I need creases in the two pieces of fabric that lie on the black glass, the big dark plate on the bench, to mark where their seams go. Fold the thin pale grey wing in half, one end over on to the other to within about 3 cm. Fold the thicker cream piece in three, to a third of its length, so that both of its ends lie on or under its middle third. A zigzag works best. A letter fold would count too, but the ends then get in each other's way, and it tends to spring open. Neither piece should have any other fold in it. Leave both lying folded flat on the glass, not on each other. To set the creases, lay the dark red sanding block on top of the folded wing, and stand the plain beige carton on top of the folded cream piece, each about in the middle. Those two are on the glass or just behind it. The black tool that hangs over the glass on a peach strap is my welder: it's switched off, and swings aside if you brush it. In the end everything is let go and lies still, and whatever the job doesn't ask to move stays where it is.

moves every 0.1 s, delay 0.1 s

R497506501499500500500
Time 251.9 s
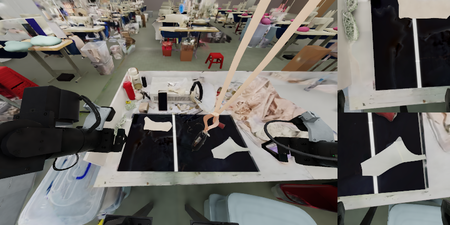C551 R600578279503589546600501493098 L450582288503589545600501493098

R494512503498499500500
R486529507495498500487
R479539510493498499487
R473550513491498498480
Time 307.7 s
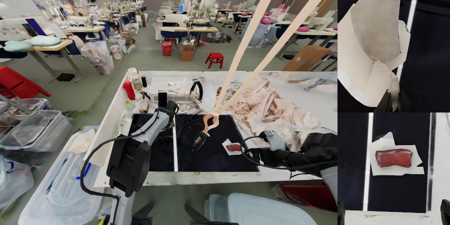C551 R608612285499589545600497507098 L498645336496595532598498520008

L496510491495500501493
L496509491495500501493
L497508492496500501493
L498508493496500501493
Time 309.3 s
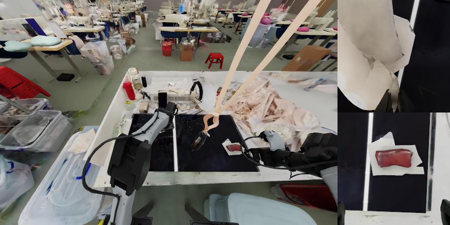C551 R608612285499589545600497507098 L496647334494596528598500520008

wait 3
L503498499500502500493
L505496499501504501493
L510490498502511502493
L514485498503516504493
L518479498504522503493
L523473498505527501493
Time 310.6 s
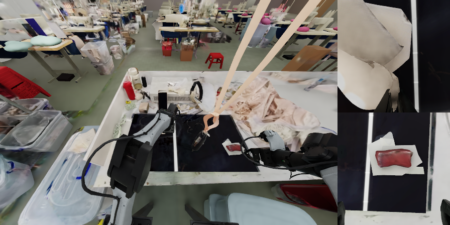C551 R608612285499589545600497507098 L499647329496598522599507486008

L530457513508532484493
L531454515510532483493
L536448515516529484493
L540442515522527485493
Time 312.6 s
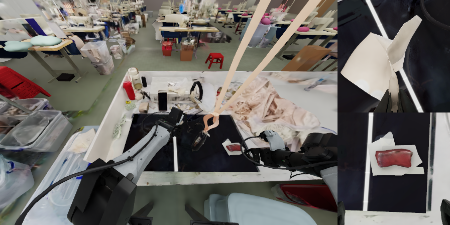C551 R608612285499589545600497507098 L514629328524582551591500458008

L503493508504500498493
L501501503
L500502501
L500503500
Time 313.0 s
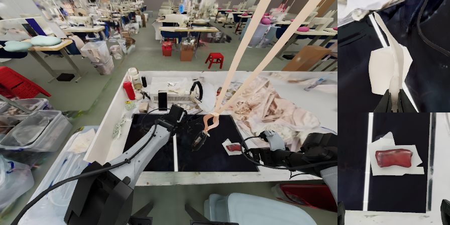C551 R608612285499589545600497507098 L515626330526579555591500458008

L499504499
L499504499
L500504499
L499504499
L499503499
L499503499
L500503499
L500505499499499501493
L500506499498497501493
L498510499498492501493
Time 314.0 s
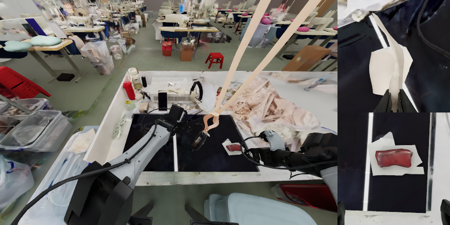C551 R608612285499589545600497507098 L515626330525579555591500459008

L498513499497487501493
L498519499495482502493
L497524500493479503493
L494527500491476503493
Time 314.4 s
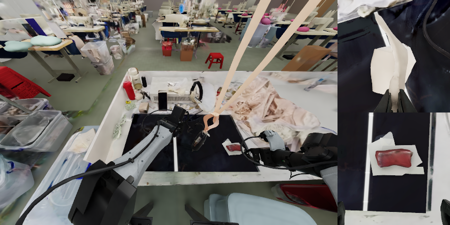C551 R608612285499589545600497507098 L516629330518581556595499470008

L491526499490475504493
L489526498489477504493
L489525496488479504493
L489522494489484504493
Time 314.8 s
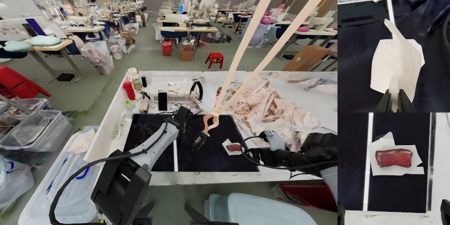C551 R608612285499589545600497507098 L515635332504586552600499493008

L490519492491488504493
L492514491493492504493
L493511493495495504493
L495508494496497503493
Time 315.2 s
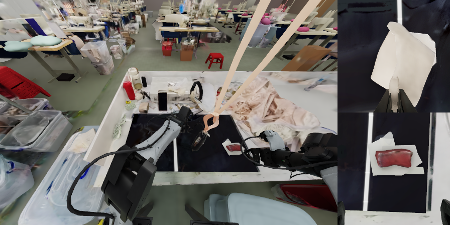C551 R608612285499589545600497507098 L514638331500588548600500500008

L496508495497498503493
L496508495497499503493
L497508495497499503493
L497507496497499503493
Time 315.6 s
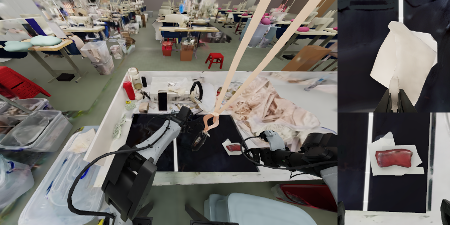C551 R608612285499589545600497507098 L513638331499588547600500501008

L498506497498499502493
L499502498
hold
hold
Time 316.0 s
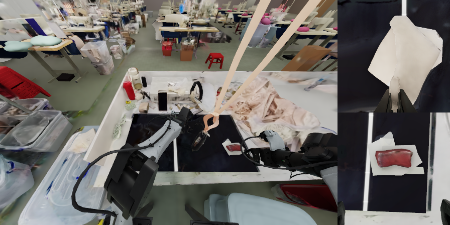C551 R608612285499589545600497507098 L513640330497589546600503502008

hold
L499501500498500500493
L498503500497499500493
L496510502492497499493
L493518502487496498493
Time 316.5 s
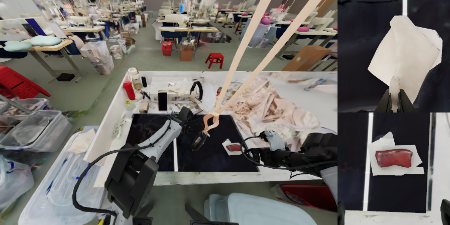C551 R608612285499589545600497507098 L513640330496590544600503502008

L492523500484496496493
L489525497483496496493
L490519494486497496493
L495513494490499497493
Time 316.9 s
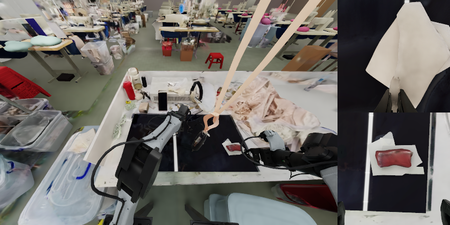C551 R608612285499589545600497507098 L511646332496594532600502506008

L498508493493500497493
L499505496495500497493
L499504498497500498493
L498504499497500498493
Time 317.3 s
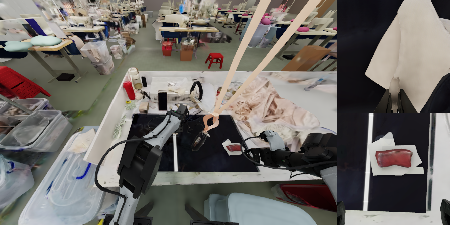C551 R608612285499589545600497507098 L511647331497596529600502506008

L498504499498499498493
L498504499498499498493
L498503500
L498503499
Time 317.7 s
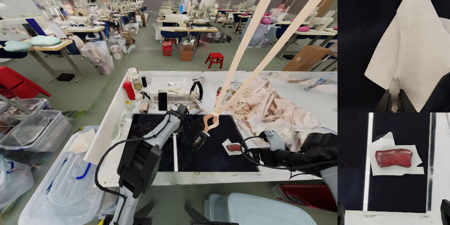C551 R608612285499589545600497507098 L511647331498596528600500506008

L499502499
hold
hold
hold
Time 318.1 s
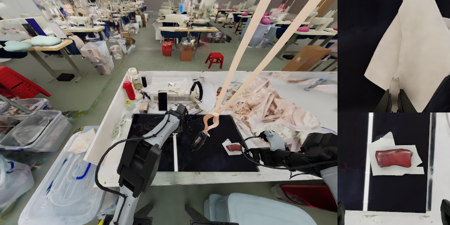C551 R608612285499589545600497507098 L511648331498596527600500507009

hold
L499500500500500500517
L500500500500500500517
L499500500500500500513
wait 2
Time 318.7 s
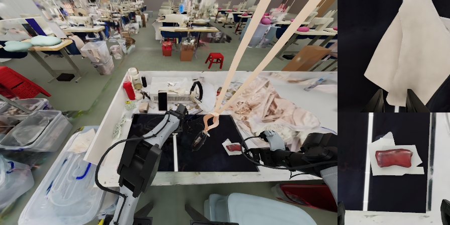C551 R608612285499589545600497507098 L511648331499596527600500507024

hold
L499494500
L500487499
L500468500
L501450502
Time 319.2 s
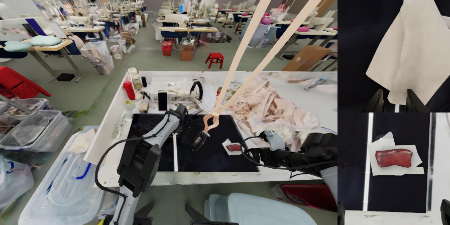C551 R608612285499589545600497507098 L510644331498597526600500507024

L491437509504501500507
L479434514506502500507
L459452522508503502515
L445467529511505503512
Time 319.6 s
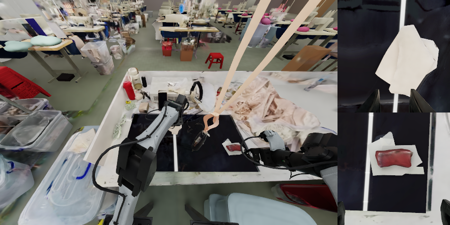C551 R608612285499589545600497507098 L506630337499595531600498507035

L440478536515506503518
L442479543519508502513
L448477549523510500519
L452474554525511500512
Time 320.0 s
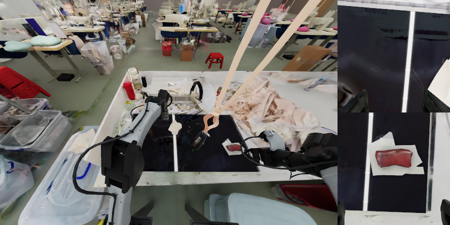C551 R608612285499589545600497507098 L482631348497592540600500506062

L452472556527511500518
L453470558527511501512
L452474558527511501519
L452479558526511501513
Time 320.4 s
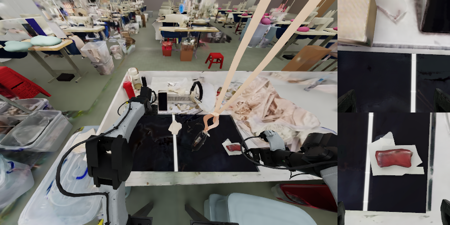C551 R608612285499589545600497507098 L465627361500583556600499502082

L457490555523510502516
L461496553522510502509
L479498540518509502506
L493496530515508502500
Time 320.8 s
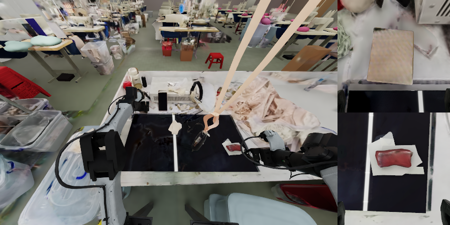C551 R608612285499589545600497507098 L449632373502575566600499498097

L504489521512507502500
L508486517510506501500
L508489513508505501500
L507491511507504501500
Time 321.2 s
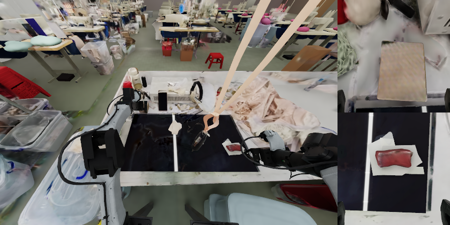C551 R608612285499589545600497507098 L448631376504571570600499495098

L506492510506503501500
L506493509506503501500
L506494507504503501500
L505497505503502500500
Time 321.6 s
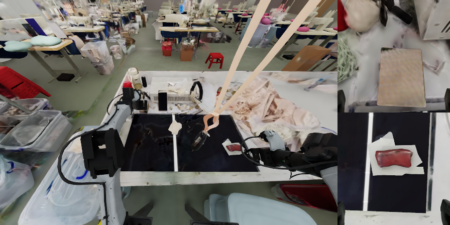C551 R608612285499589545600497507098 L448629378505568573600500493098

L505500502
L503500501
L502502500
L500502499
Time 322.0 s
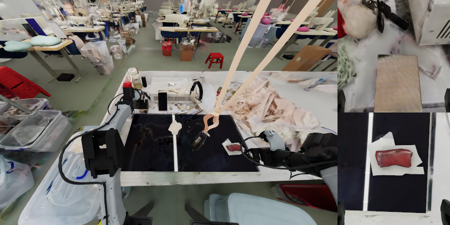C551 R608612285499589545600497507098 L450629379506567574600500492098

L500503499
L500502499
L500502499
L499501499
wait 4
L500507501498500500500
L501512503
L502523509495501500500
L503528515494501500500
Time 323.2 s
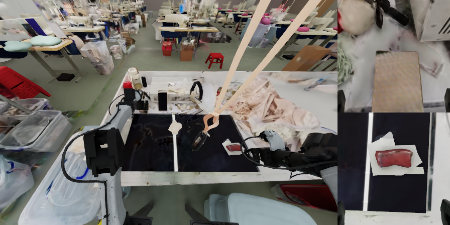C551 R608612285499589545600497507098 L450634379506569572600500492098

L504527517496501500500
L504527514496501500500
L503521509
L501514510
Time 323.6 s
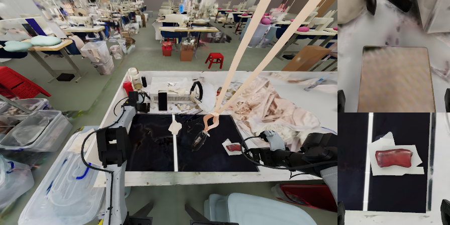C551 R608612285499589545600497507098 L451646385507573568600499491098

L500505507
L500498507
L500493505
L500491505
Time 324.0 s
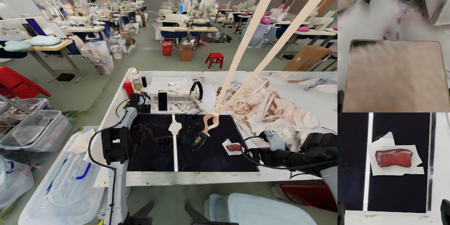C551 R608612285499589545600497507098 L451650386507574567600499491098

L500491504502500501495
L500491504502500501495
L500492503502500501490
L500492503502500501490
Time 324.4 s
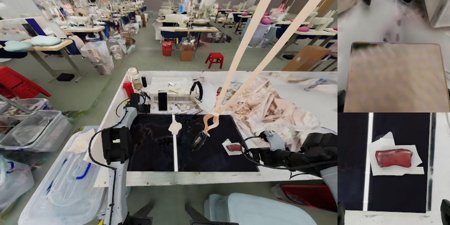C551 R608612285499589545600497507098 L451650386507573568600499491088

L500493503502500501490
L500493503502500501490
L499494502502500501490
L499496501501500501490
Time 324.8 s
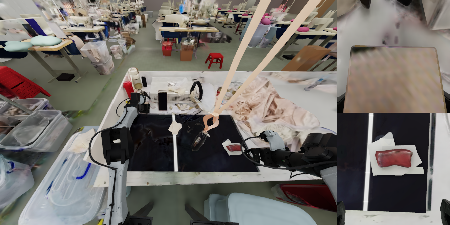C551 R608612285499589545600497507098 L451649386507573568600499491073

L499496501501500500490
L499496501501500500490
L499496501501500500490
L499496501501500500490
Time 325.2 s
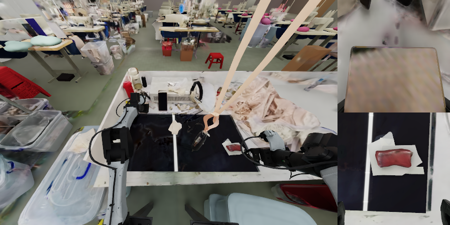C551 R608612285499589545600497507098 L451649386507573568600499491065

L499496501501500500490
L499496501501500500495
L499497501501500500495
L499497501501500500495
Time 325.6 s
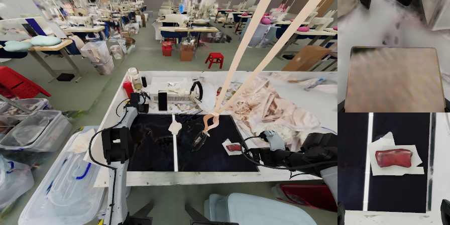C551 R608612285499589545600497507098 L451649386507573568600499491064

L499497501501500500505
L499497501
L499497501
L499497501
L500497501
L500497501
L500497501
L500498500
L500498500
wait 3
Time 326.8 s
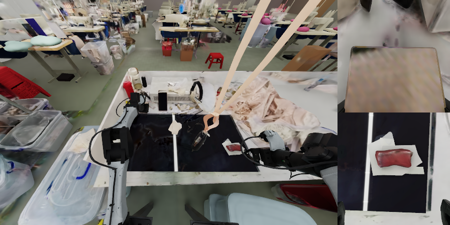C551 R608612285499589545600497507098 L451648387507572569600500491064

L500485504503500500500
L500471508507500501500
L499459511510500501500
L499447514513500501500
L498446514513500501500
L499449513512500501500
L499460510510500501500
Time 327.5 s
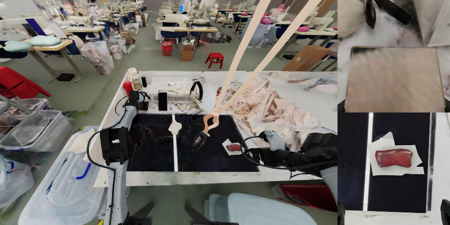C551 R608612285499589545600497507098 L451640389507566574600501491064

L500470507507500501500
L500476505505500500500
L500479504504500500500
L499480504504500500500
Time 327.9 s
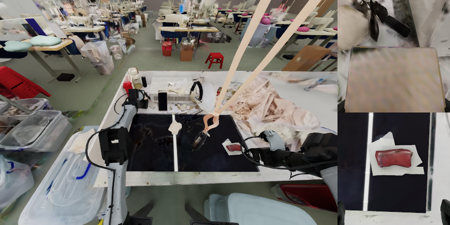C551 R608612285499589545600497507098 L451638390506565576600501491064

L499480504504500500500
L500481504504500500500
L501485502
L501490501
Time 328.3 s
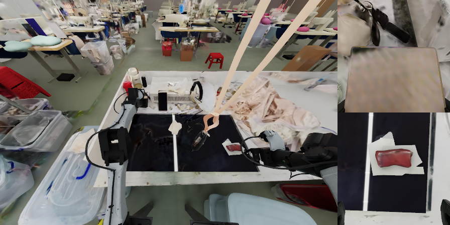C551 R608612285499589545600497507098 L451634391506563578600502491064

L500496500
hold
L500504500
L500504500
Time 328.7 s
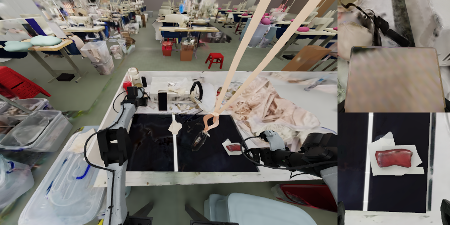C551 R608612285499589545600497507098 L451632391507562578600502490064

L500504500
L500504500
L500504500
L501504500
L501504500
L500504500
L500497499501500500500
L501490499
L515483490503503500500
L528475480505505500500
L544475469505508500500
L557473468506510500500
L562479468506511500500
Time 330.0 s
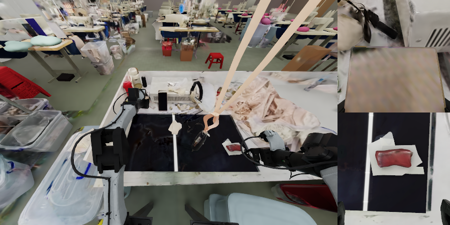C551 R608612285499589545600497507098 L463627380512561578599501483064

L559489467505510500500
L553497466503509500500
L549499466502509500500
L547498467502508500500
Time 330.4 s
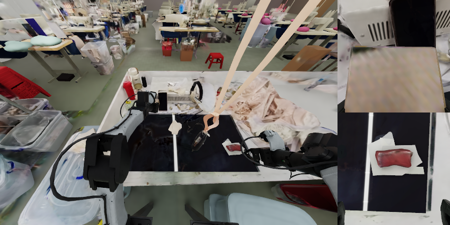C551 R608612285499589545600497507098 L479626369521561577596501473064

L547496467502508499500
L547495467502507499500
L545497467502507499500
L543499468501506500500
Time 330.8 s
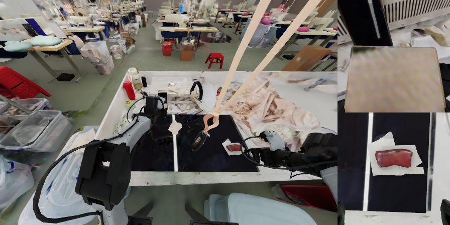C551 R608612285499589545600497507098 L497624357531560574592501461064

L541501468501505500500
L539504469500505500500
L537507469499504500500
L530516474497503501500
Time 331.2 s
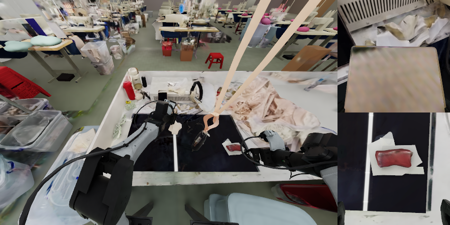C551 R608612285499589545600497507098 L512624346538560571588500453064

L523524478495502502500
L511531486493500504500
L501537492492498505500
L496542495491497505500
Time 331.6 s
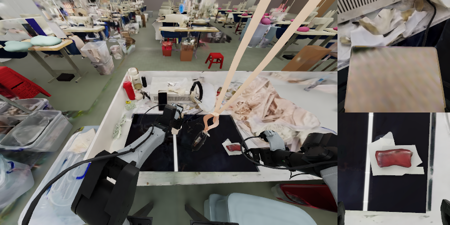C551 R608612285499589545600497507098 L517627343540561568587500450064

L495548496489497506500
L495549495489498506500
L496545495489498505500
L497538496491498505500
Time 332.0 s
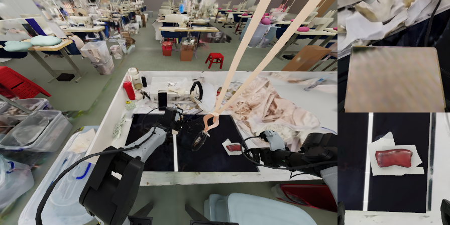C551 R608612285499589545600497507098 L517635342537567564587499450064

L497533497492498504500
L497529497493498504500
L497527497494498504500
L497525496494498504500
